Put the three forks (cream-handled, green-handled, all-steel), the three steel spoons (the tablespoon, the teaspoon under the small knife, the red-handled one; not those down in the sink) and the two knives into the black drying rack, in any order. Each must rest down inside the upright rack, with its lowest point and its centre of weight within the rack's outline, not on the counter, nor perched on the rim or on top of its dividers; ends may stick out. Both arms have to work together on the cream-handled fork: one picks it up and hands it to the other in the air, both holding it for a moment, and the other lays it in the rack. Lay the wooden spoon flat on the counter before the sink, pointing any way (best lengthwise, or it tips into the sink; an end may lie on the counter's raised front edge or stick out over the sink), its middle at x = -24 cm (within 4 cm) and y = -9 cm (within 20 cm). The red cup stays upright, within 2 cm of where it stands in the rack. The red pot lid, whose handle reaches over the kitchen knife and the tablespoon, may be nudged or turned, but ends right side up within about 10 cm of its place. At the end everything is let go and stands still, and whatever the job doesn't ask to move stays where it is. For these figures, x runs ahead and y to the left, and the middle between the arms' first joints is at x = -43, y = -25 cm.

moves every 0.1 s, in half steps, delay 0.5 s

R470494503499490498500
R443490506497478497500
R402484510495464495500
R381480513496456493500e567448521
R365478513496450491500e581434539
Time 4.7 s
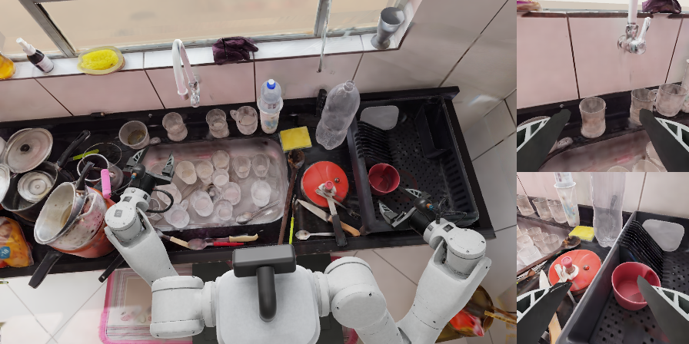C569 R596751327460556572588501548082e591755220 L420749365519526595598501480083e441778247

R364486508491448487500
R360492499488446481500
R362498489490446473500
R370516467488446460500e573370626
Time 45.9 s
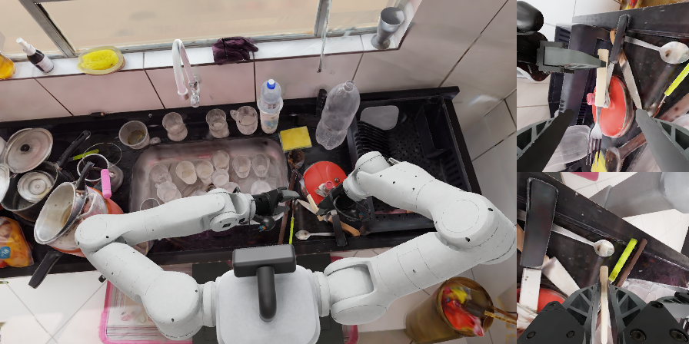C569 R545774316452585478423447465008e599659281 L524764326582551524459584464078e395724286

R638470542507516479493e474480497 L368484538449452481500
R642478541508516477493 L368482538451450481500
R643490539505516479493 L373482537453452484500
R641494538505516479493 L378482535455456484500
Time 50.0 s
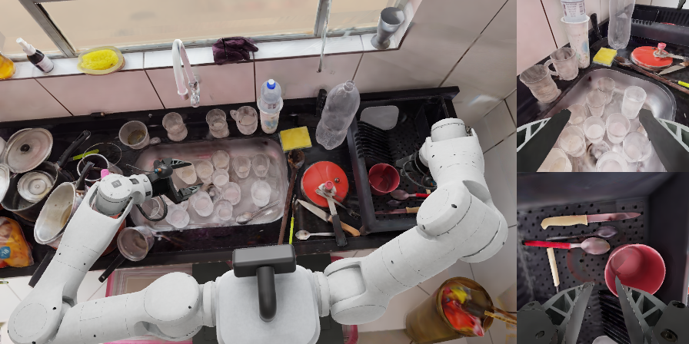C569 R613761344500600504400500502031e585650283 L450753346569557544554500416082e382704241

R367514495497506497500
R369530495497504497500
R373540496496504499500e427512518
R378554493496506499500e446520525
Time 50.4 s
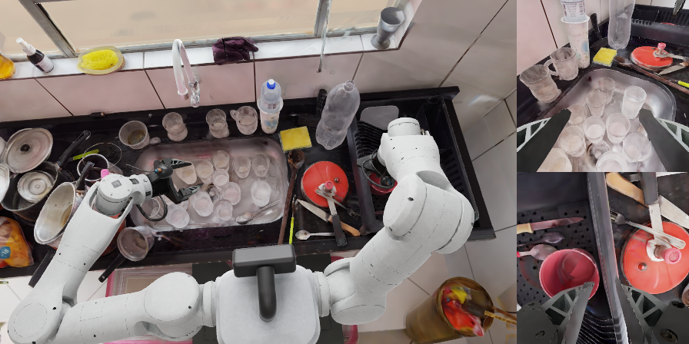C569 R584761344499600502400499509031e567644285 L450753346569557544554500416082e382704241

R377562495498504500500
R395568492496502499500
R410568497498502500500e478534544
R434552500e508524539
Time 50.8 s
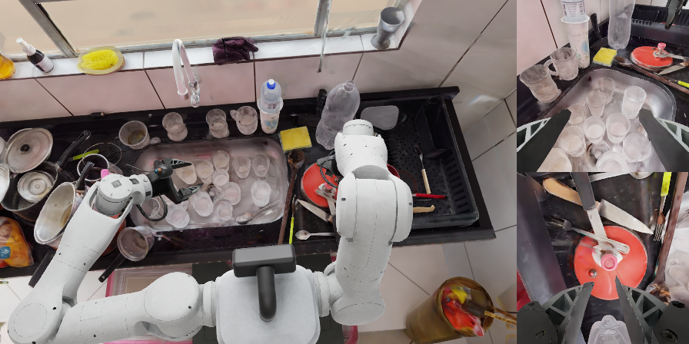C569 R557764344500600502401500515031e546643288 L450753346569557544554500416082e382704241

R444536494497500503500
R471518499
R490506499e504504507
Re509500504
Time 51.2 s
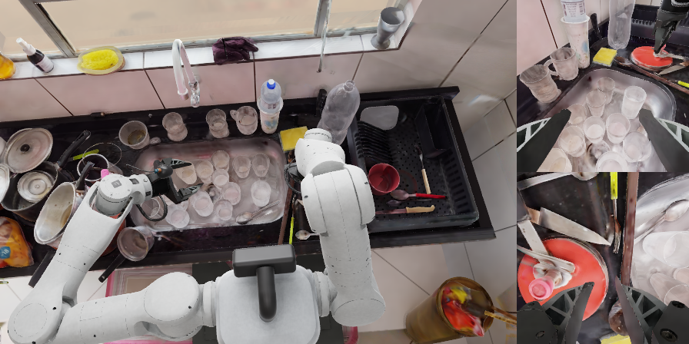C569 R535777344501600501402500520031e534648294 L450753346569557544554500416082e382704241

R496500501
R496502501
R496502501
hold
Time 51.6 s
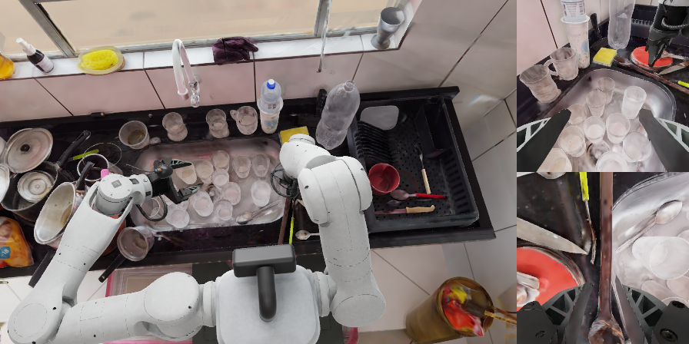C569 R526783343500600500402500520031e534652299 L450753346569557544554500416082e382704241

hold
hold
hold
R500524502
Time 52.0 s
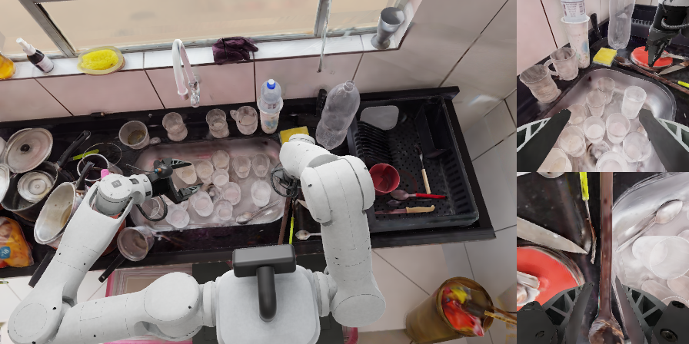C569 R526783343500600500402500520031e535652299 L450753346569557544554500416082e382704241

R500548502
R502550499e519530540
R502542499e526526536
R497534497
R499528496
R500514500
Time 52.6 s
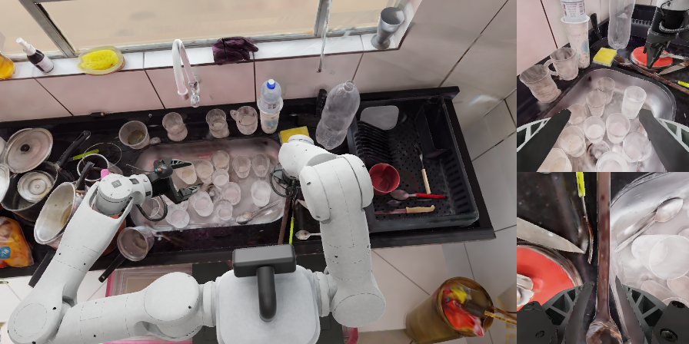C569 R526786344500600500402500520031e535653301 L450753346569557544554500416082e382704241

R502506500
R501500502500498500469
R502500500500498500469
R500500500500500500481
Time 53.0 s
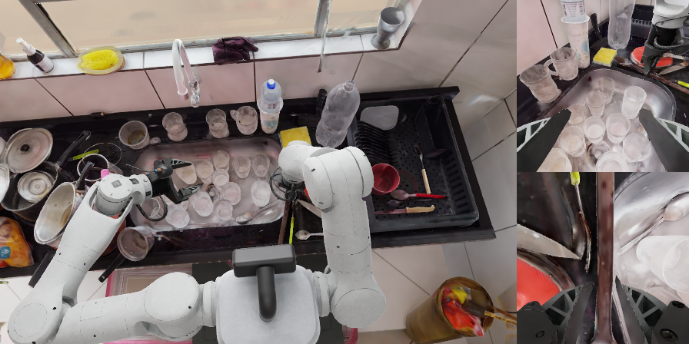C569 R526794344500600500402500520031e537658307 L450753346569557544554500416082e382704241

R502500500500500500481
R502500500500500500481
hold
hold
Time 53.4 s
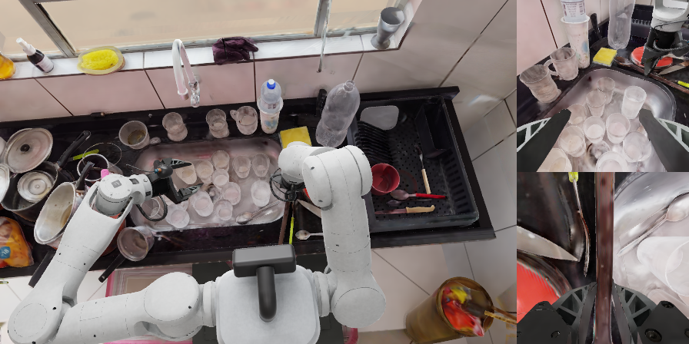C569 R526796344500600500402500519019e537659308 L450753346569557544554500416082e382704241

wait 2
R500482500
R500464500
R500446502
R498436500
R498444501e530468471
R498458501e530476479
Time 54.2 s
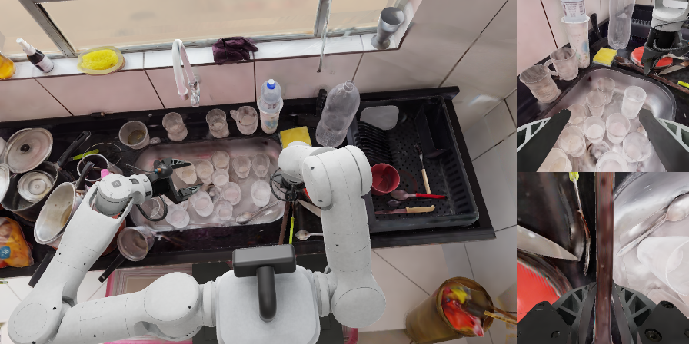C569 R526795344500600500402500519019e537659308 L450753346569557544554500416082e382704241

R496478499
R498492500
hold
hold
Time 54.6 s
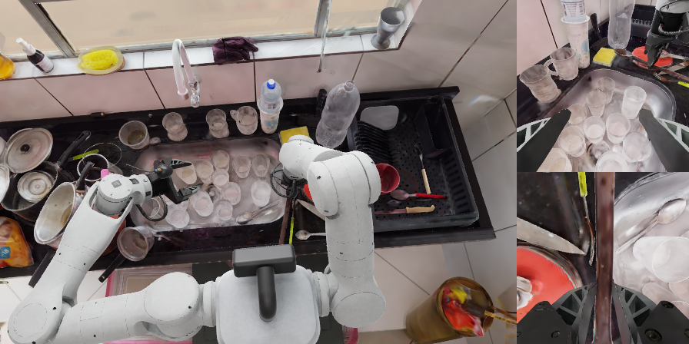C569 R526785344500600499402500519019e539653302 L450753346569557544554500416082e382704241

R483500487500486500490
R467502477502474500490
R442506462502456500490
R427506454502444500490
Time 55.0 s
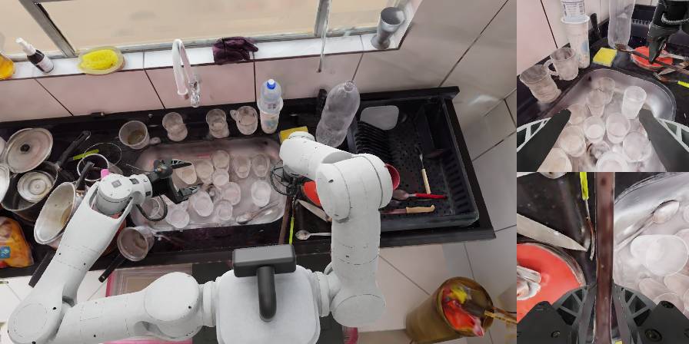C569 R526781344500600500402500519019e542651300 L450753346569557544554500416082e382704241

R409506444501432502490e490502499
R401506437502424500490e492506506
R392506431501422502490
R394506429501422502490
R396504430500422502490
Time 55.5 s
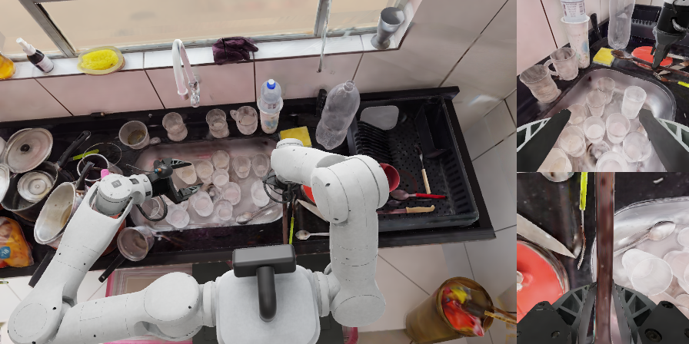C569 R518781339500600501400500495019e540650299 L450753346569557544554500416082e382704241

R394500431500422502490e483526527
R391496433501422504490e489534536
R388494430498422508490
R401498435499430506490
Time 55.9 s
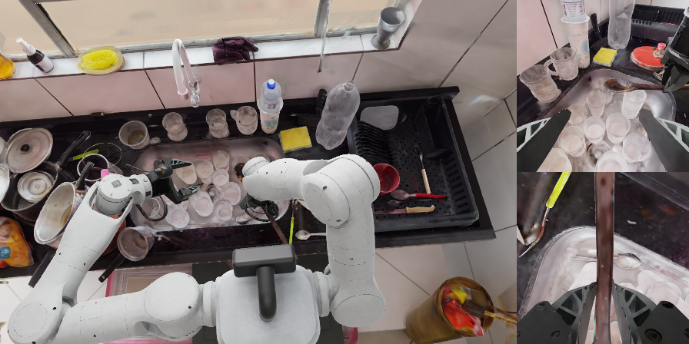C569 R498782327498600503418500443019e536651299 L450753346569557544554500416082e382704241

R411504444499438504490
R434520458500454502490e468550529
R450532469500470502490e473554532
R474546479498484501490
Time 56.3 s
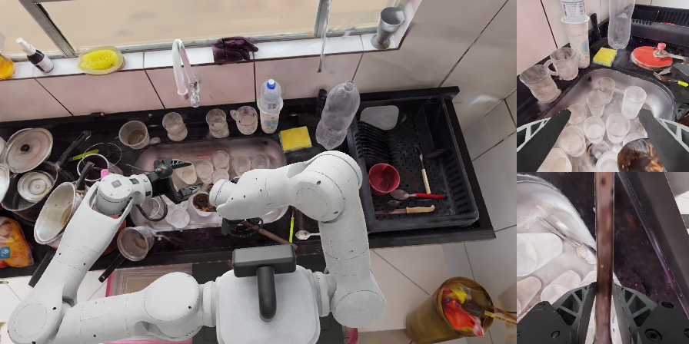C569 R477782313496600502463501407019e531656303 L450753346569557544554500416082e382704241

R490552489
R500548500
R500540502e497544526
R500522502500502500514e506532524
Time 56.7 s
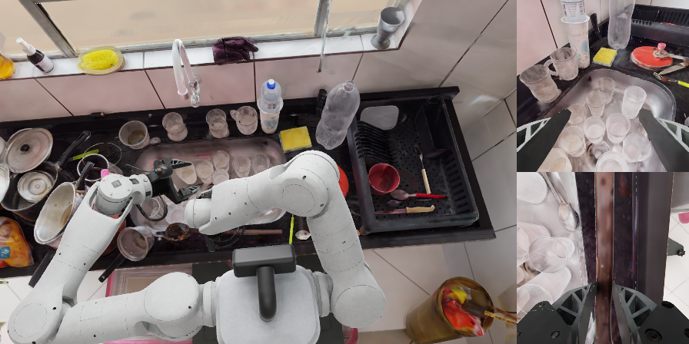C569 R462785304494600501503501400019e524664307 L450753346569557544554500416082e382704241

R497508495498502501514
R496500499500500502512
hold
hold
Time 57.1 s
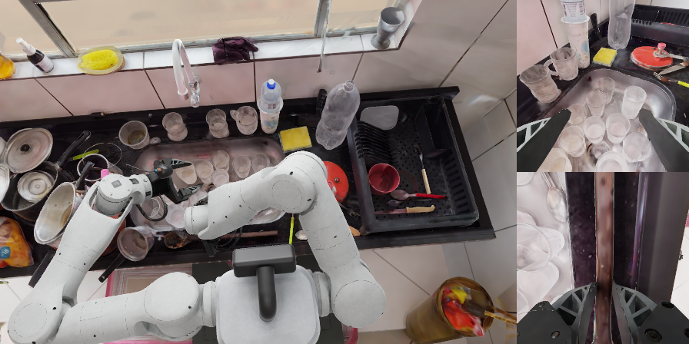C569 R460794302493600500508500400019e520672310 L450753346569557544554500416082e382704241

hold
hold
hold
hold
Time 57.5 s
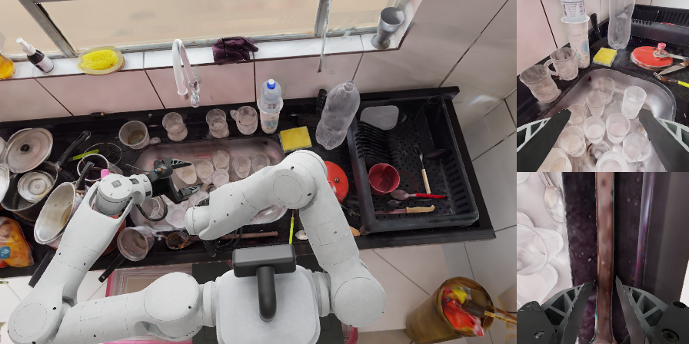C569 R460796302493600500507500400032e521675313 L450753346569557544554500416082e382704241

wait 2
R504474501500502498500
R506448501500506498500
R531442508500524500493
R557448513500542500493e558448492
R582468519501558496500
R593484518501566496500
R602496520501568496500
R604500521499570496500e567474495
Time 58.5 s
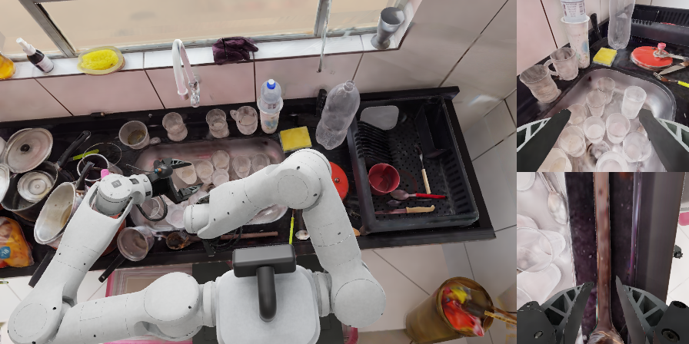C569 R461789302494600499502499400031e524671312 L450753346569557544554500416082e382704241

R606500521497572495500e575482499
R605500519497572495500
R605500519499572496500
R603500518499572498500
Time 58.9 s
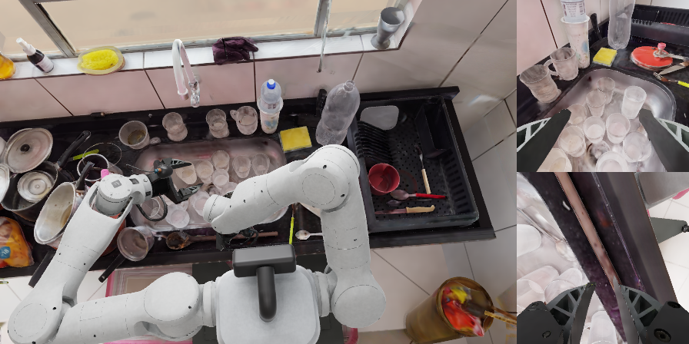C569 R477783305494600501459499409026e536661309 L450753346569557544554500416082e382704241

R601500516497570497500e592500489
R597500515497568497500e594506487
R580500510496558499500
R569498512498548500500
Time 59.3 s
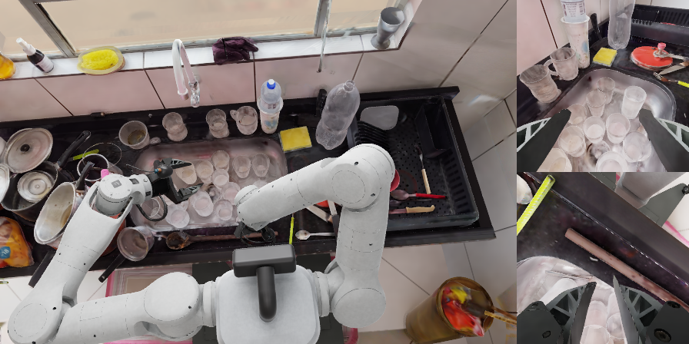C569 R498783309497600502418499443026e551657308 L450753346569557544554500416082e382704241

R549498509498534500500
R536500505499524498500
R518500503500512498500
R506500500
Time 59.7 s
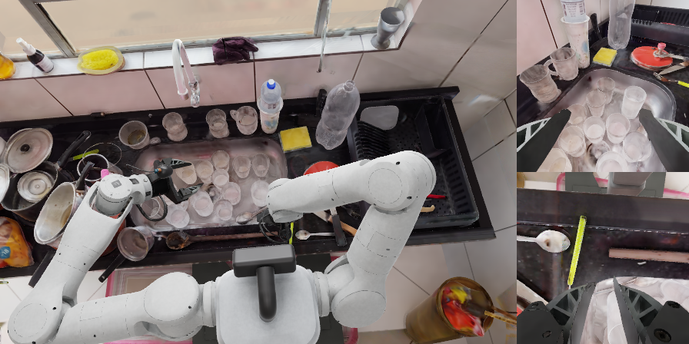C569 R517783313499600501401499490026e567656305 L450753346569557544554500416082e382704241

hold
hold
hold
R501524502
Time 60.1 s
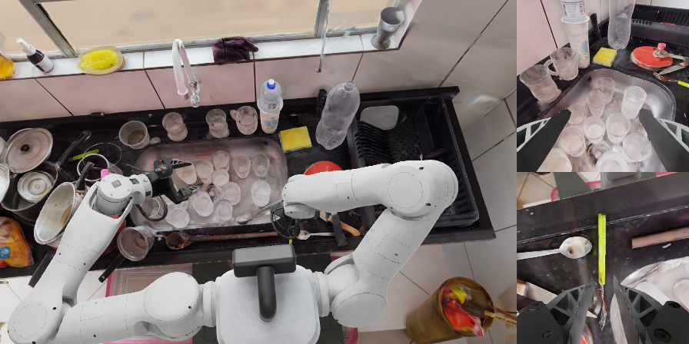C569 R526783314500600500401500512026e575656302 L450753346569557544554500416082e382704241

R503548505
R504550501
R502542500
R500534500
R500528500e498526522
R500516500e505518514
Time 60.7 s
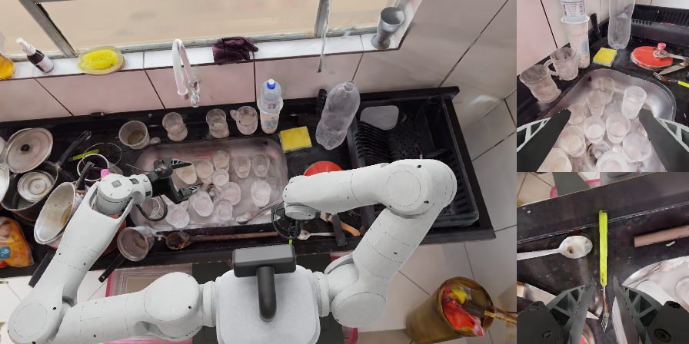C569 R526786315500600501401500513026e575657303 L450753346569557544554500416082e382704241

R498506500
R499500504500500500474
R499500504500500500474
R500500502500500500487
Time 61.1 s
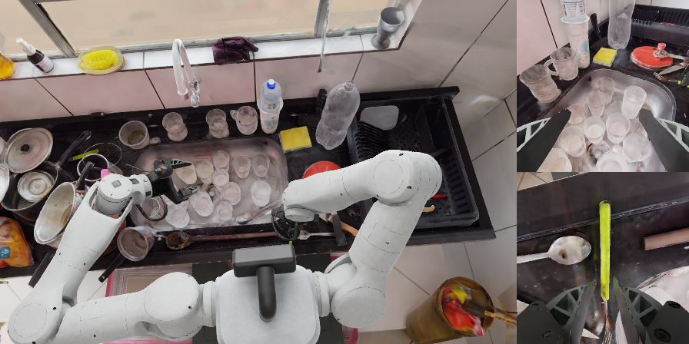C569 R527794315500600500401500513026e572662309 L450753346569557544554500416082e382704241

R500500502500500500492
R500500502500500500492
R500500502500500500492
hold
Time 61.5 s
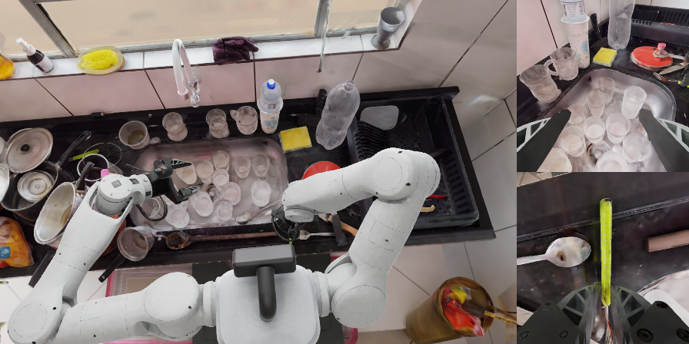C569 R527796315500600500401500513010e572664311 L450753346569557544554500416082e382704241

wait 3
R500482500
R500464500
R498446500
R498436500
R498446501
R497458503e528488470
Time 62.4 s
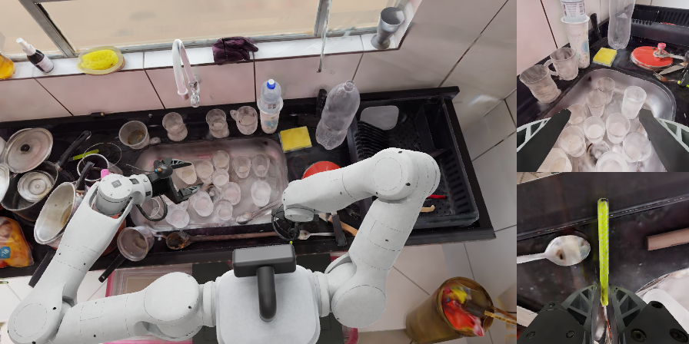C569 R527795315500600500401500514008e573664310 L450753346569557544554500416082e382704241

R500478500e520498485
R498492500
R501500496
hold
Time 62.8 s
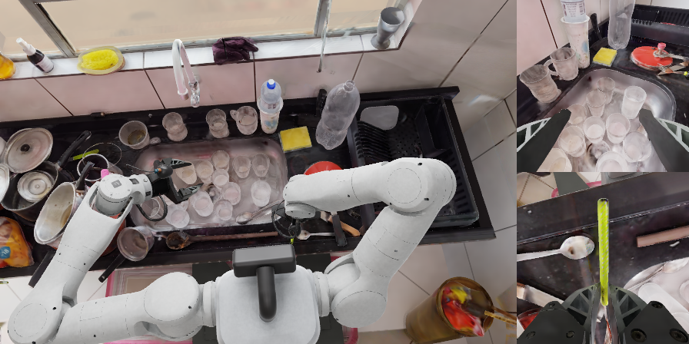C569 R527785315500600499401501514008e577658303 L450753346569557544554500416082e382704241

hold
R527490507
R553480520502498500492
R584468536506498500493
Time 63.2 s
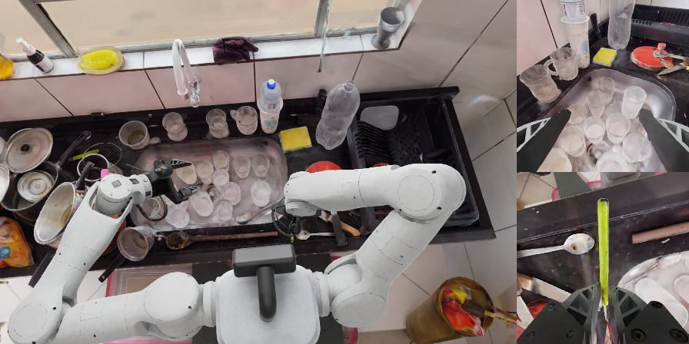C569 R527781315500600500401500513008e581657299 L450753346569557544554500416082e382704241

R607460542506496500493
R619454549506498500492e608538402
R624452555506500500493e600554402
R622456556508498502492
R626458557508498502492
R628466558508500502492
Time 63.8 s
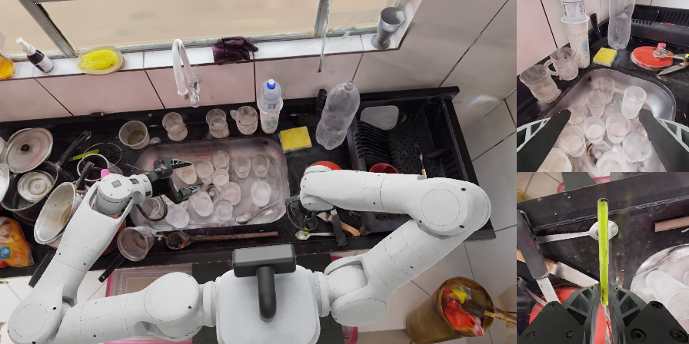C569 R540776320500600502400500510008e591658290 L450753346569557544554500416082e382704241

R630472558508500500492
R630480556508498502492
R632486557508498502493e476458498
R634494555506500501492
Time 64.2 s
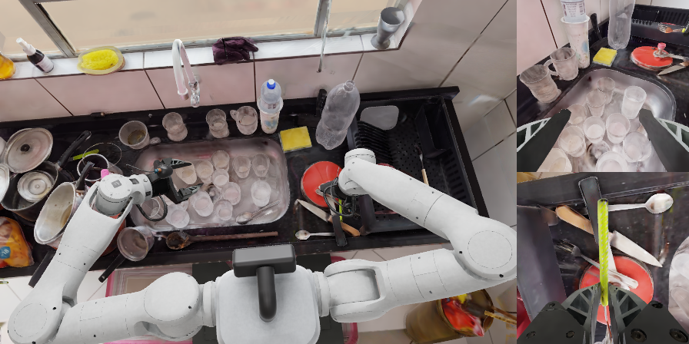C569 R565767330501600505400501505008e609667271 L450753346569557544554500416082e382704241

R654496552503496497493e454436544
R670506554503496497492e480484553
R677510558503496497492e504524557
R657542549503498497493
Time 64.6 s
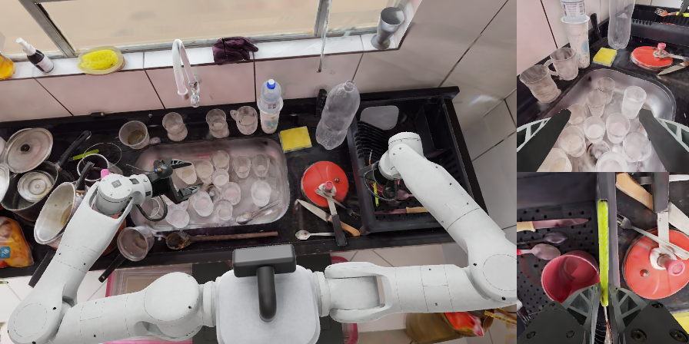C569 R591762342500599511400499501008e615674263 L450753346569557544554500416082e382704241

R623568542504500499493
R563596520e498538564
R525610506e494532554
R508596492
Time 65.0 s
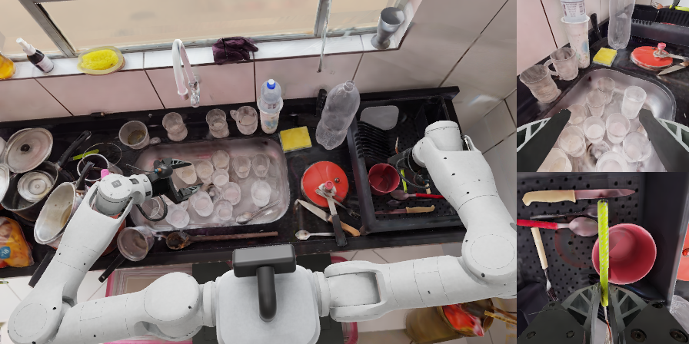C569 R616762353499599515400499497008e611668269 L450753346569557544554500416082e382704241

R501572494
R500550502
R502540500e494512523
R502520500500500500514e494502517
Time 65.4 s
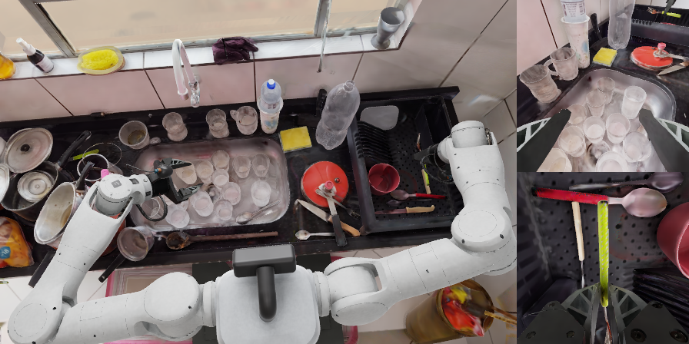C569 R636776360499598519400500496008e613677280 L450753346569557544554500416082e382704241

R503506497498498500512
R502500499500498500509
hold
hold
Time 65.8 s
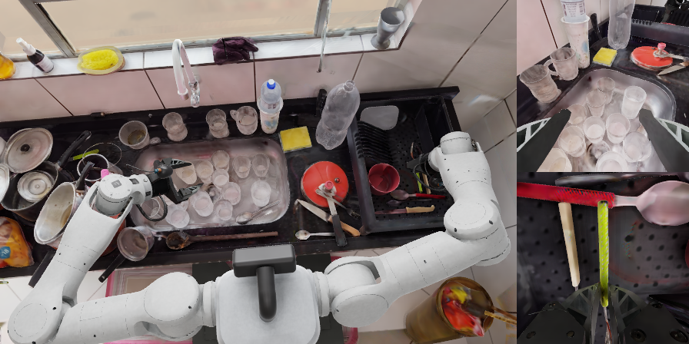C569 R636791360499598518400500497008e613683285 L450753346569557544554500416082e382704241

hold
hold
hold
hold
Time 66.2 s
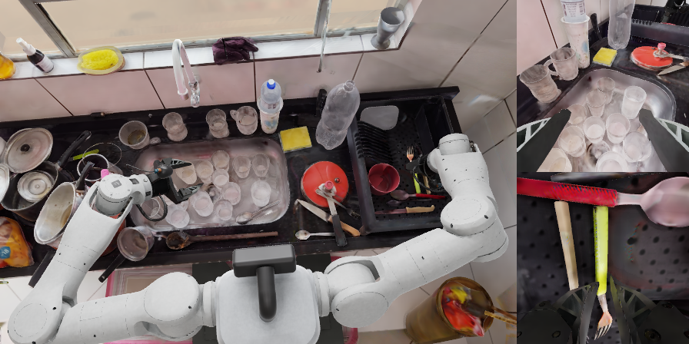C569 R637792360499598517400500496019e613683287 L450753346569557544554500416082e382704241

hold
R500472500
R500442500
R499404504
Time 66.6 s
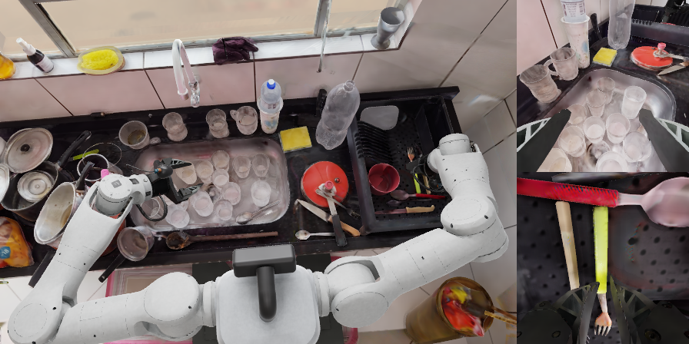C569 R637792359499598517400500496019e612683287 L450753346569557544554500416082e382704241

R498380501
R479384495502518500508e464420472
R459402483504536501508e456414464
R434444460502552500505
R414476451503566503500
R396496440502576507500e402408487
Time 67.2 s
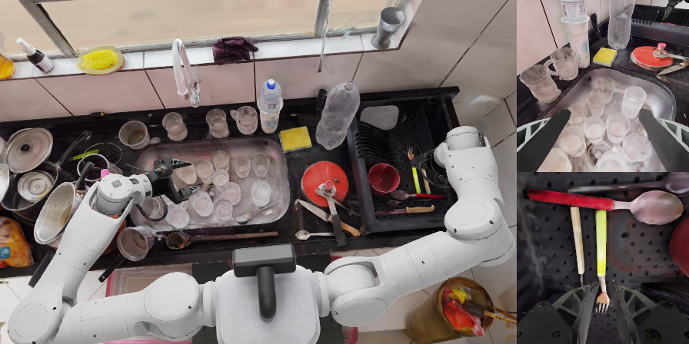C569 R637778359499599517400499496019e610676283 L450753346569557544554500416082e382704241

R389500432503586505500e386410493
R386506423501594504500e383422489
R381508416499598506500e391436482
R377508415499596506500e403450477
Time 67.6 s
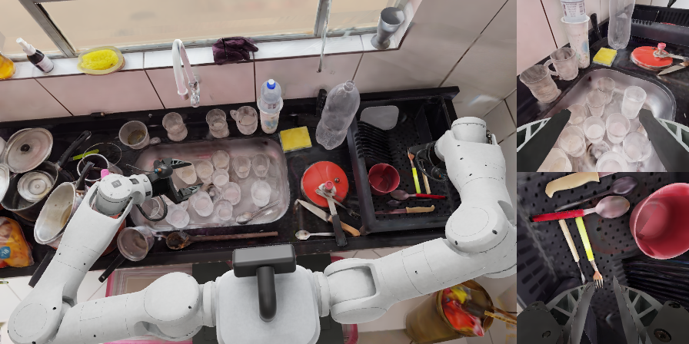C569 R627761357503598521403498524026e601660277 L450753346569557544554500416082e382704241

R376508421500592506500e421462471
R380508428500586506500e441474472
R386506436501576504500
R409526454503566503500
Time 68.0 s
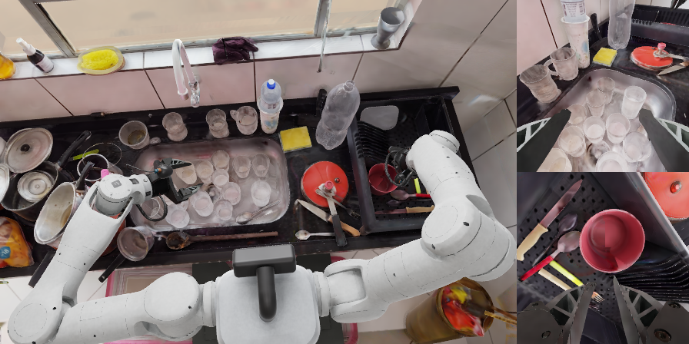C569 R608760349509597523428491569026e585646275 L450753346569557544554500416082e382704241

R427546463503560503500
R456578472501550502500e531528574
R475600483500542500500e548548603
R485588486497530503500
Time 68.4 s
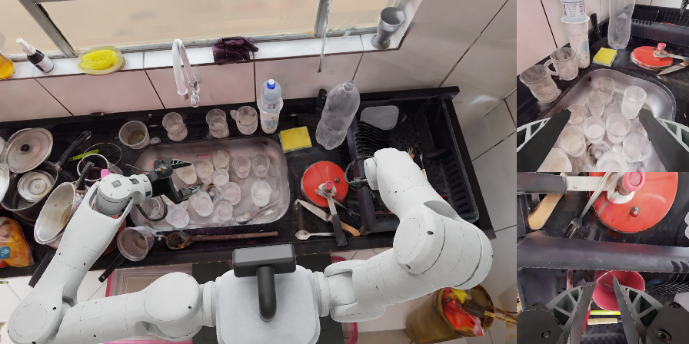C569 R585761335518597516488486598026e571639271 L450753346569557544554500416082e382704241

R492564492498518501500
R496532499500510500500
R497512497
hold
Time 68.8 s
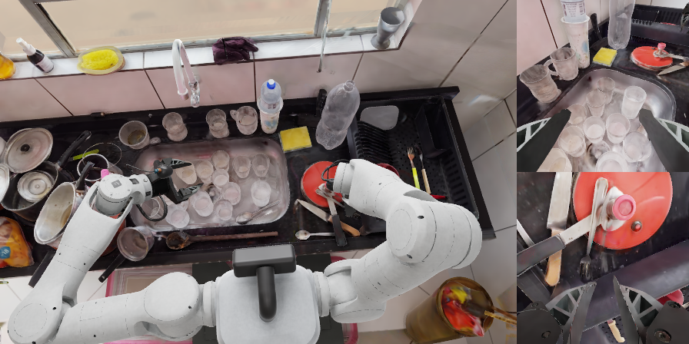C569 R574772330523597511532481593026e570641279 L450753346569557544554500416082e382704241

hold
hold
hold
hold
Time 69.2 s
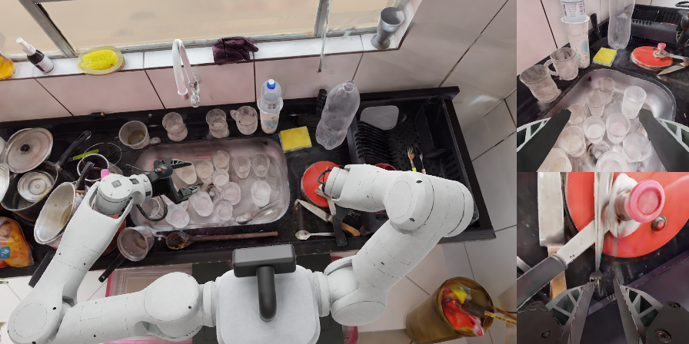C569 R572783328524597508543482589026e573648291 L450753346569557544554500416082e382704241

hold
R496524501
R495548503500498500500
R497550497
R499542496
R499532498
R499528498e513524520
R498516500e514514510
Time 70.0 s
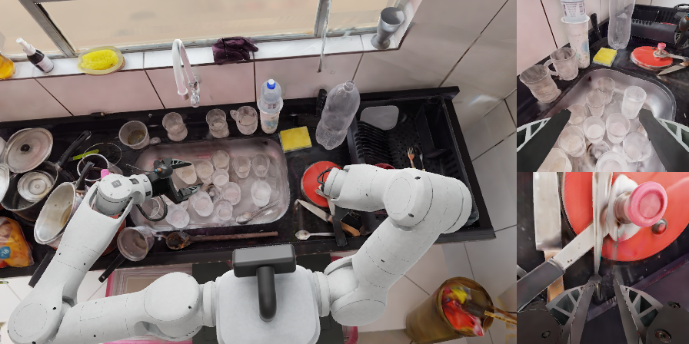C569 R572786329523597509543482589026e574650294 L450753346569557544554500416082e382704241

R499504498
R500500500500498500473
R500500500500500500473
R500500498500500500487
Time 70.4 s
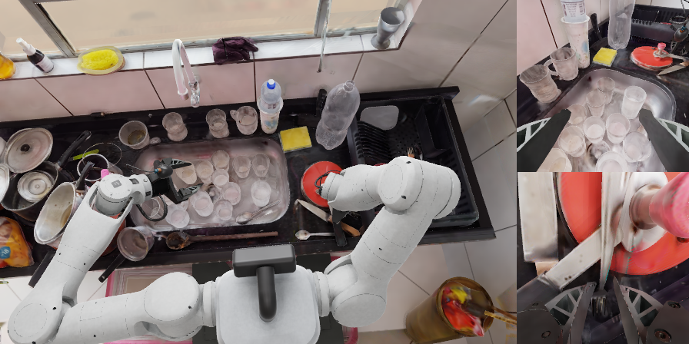C569 R572794329523597508542482589026e574655301 L450753346569557544554500416082e382704241

R500500498500500502493
R500500498498500501493
R500500498498500500494
hold
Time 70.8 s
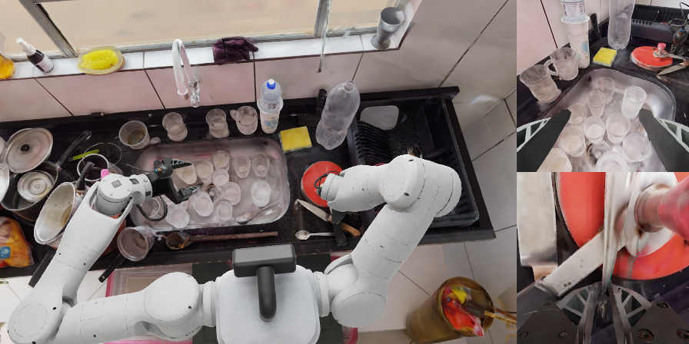C569 R572795329523597508542482589010e576657302 L450753346569557544554500416082e382704241

hold
hold
hold
R496484501
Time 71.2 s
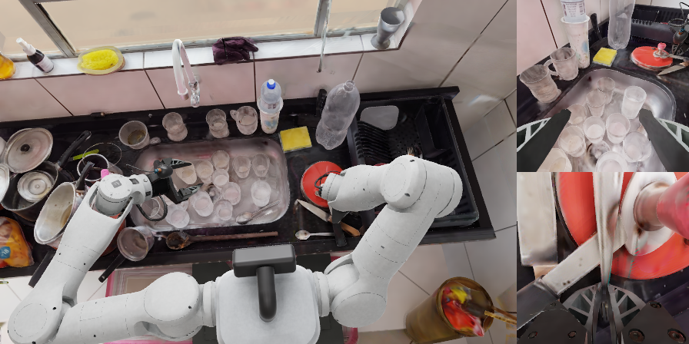C569 R572795328523597508542483589006e576657302 L450753346569557544554500416082e382704241

R491470502
R475466510
R462468513
R465454514
R474438514
R482442512e508474454
R487454509e509480463
